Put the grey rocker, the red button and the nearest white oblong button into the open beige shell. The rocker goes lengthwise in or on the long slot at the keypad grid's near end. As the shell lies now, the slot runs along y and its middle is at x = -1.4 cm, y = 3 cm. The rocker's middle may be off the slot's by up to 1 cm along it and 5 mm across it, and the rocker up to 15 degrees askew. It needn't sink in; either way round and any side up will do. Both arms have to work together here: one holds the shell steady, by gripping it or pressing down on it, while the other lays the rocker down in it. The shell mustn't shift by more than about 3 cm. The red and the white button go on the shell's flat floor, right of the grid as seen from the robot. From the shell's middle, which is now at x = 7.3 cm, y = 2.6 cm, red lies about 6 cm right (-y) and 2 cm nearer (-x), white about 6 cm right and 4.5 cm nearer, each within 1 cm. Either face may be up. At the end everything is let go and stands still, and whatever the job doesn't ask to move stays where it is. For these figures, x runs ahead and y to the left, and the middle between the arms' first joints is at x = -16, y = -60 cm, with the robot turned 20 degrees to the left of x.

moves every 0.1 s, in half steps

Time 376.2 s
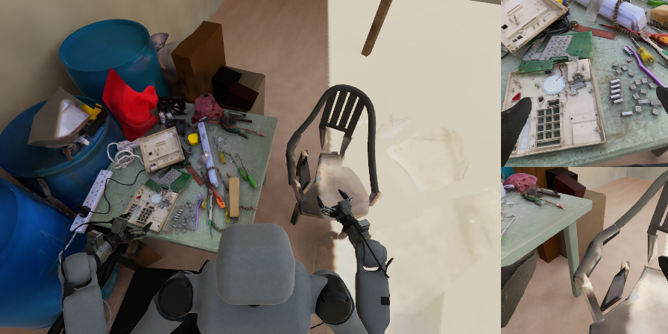C558 R574759378471528592595496531101e592768223 L384758348528557578593503464100e392735207

L513508512505508512460
L528516526508518523460
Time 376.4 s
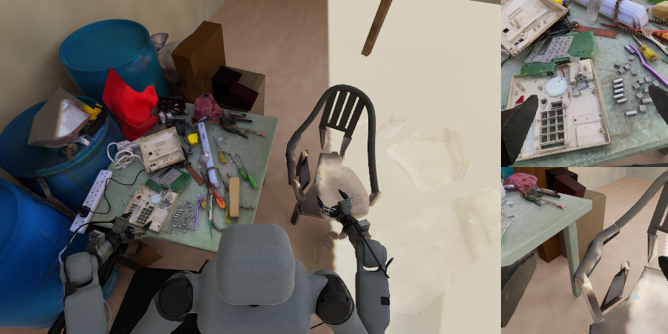C558 R574759378471528592595496531101e592768223 L384759350527557578592510461081e392735208

L541522532509522527460e477472508
L541522532511522528460e476470510
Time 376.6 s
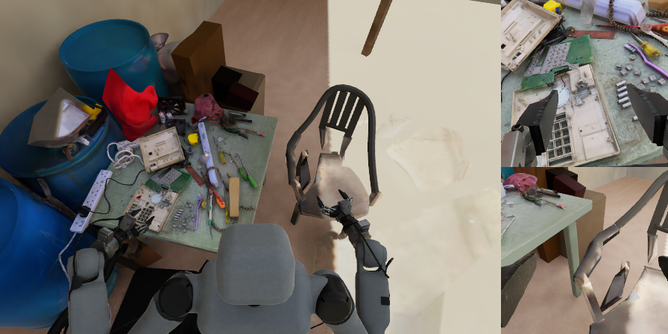C558 R574759378471528592595496531101e592768223 L388760354527556578587521455053e389733209

L540528528507522527465
L540526529507522527478
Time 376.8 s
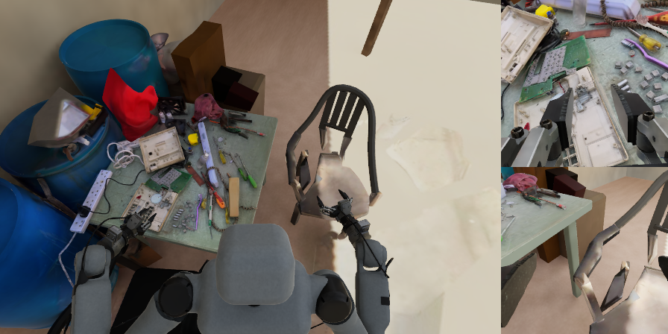C558 R574759378471528592595496531101e592768223 L391763357527556578580531449030e387731210

L541524532509522527492
L542524530510522525500
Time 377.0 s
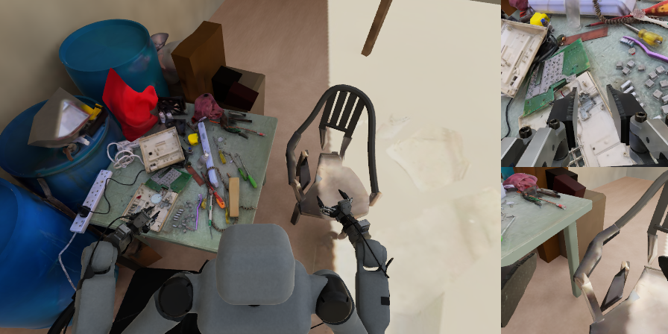C558 R574759378471528592595496531101e592768223 L395765360527556578573541445025e385730213

L542524530510522525500
L540524529509522527500
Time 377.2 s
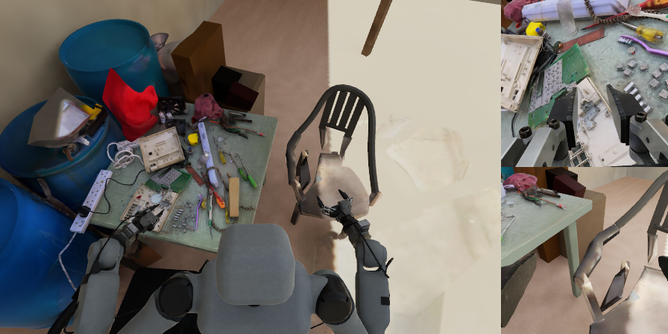C558 R574759378471528592595496531101e592768223 L398767364527556578564550442025e382729215

L539524525501520527500
L535522522491518526500
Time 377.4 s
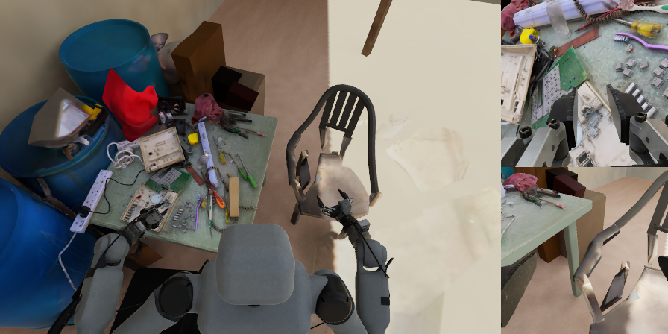C558 R574759378471528592595496531101e592768223 L401769366527560576554556437025e378727219

L531518523484520527500
L529516522484520529500
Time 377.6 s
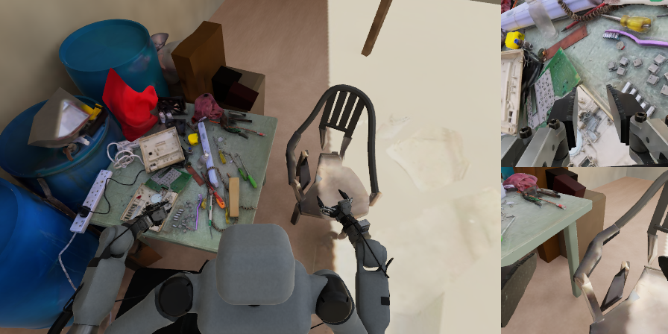C558 R574759378471528592595496531101e592768223 L404771368526566570544557430025e372723227

L523516523484518529500
L526518519482520526500
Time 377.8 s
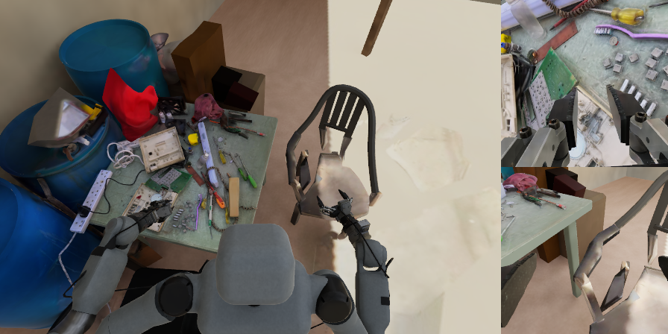C558 R574759378471528592595496531101e592768223 L407773370523573564534556424025e367720235

L527518522481520524500
L523518523479518523500
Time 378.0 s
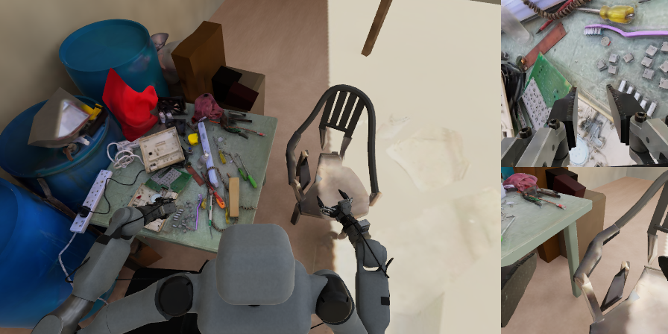C558 R574759378471528592595496531101e592768223 L409775372521579557524553418025e362716245

L526522528472510517500
L529526531467502514500
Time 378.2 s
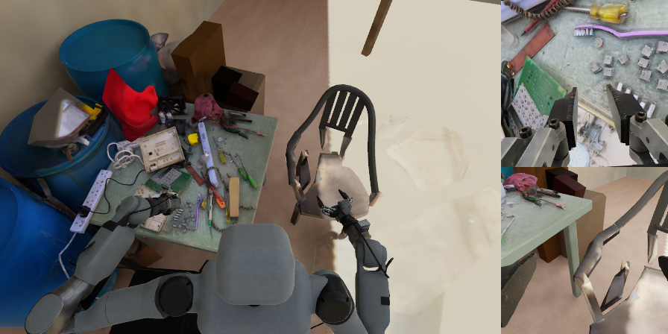C558 R574759378471528592595496531101e592768223 L412777375517586547519544412025e359711258

L531530531467502514500
L529530531467502514500
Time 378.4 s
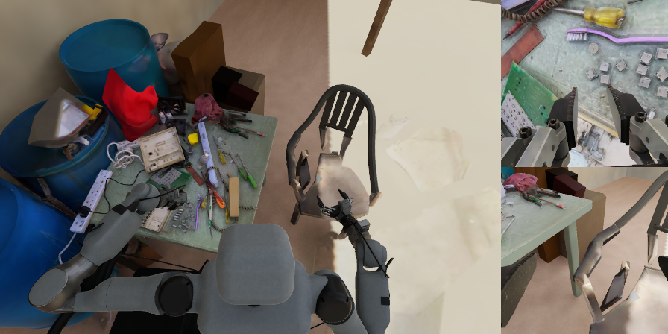C558 R574759378471528592595496531101e592768223 L416780378513592537516535408025e358707274

L526536528465500513500
L524538527465500513500
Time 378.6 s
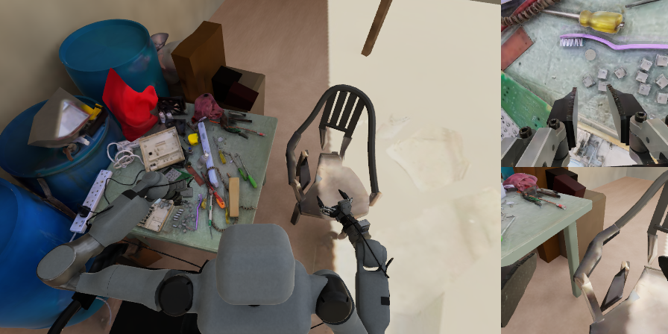C558 R574759378471528592595496531101e592768223 L419783380509596525514524404025e360703288

L512526516479498509500
L506522514484498506500
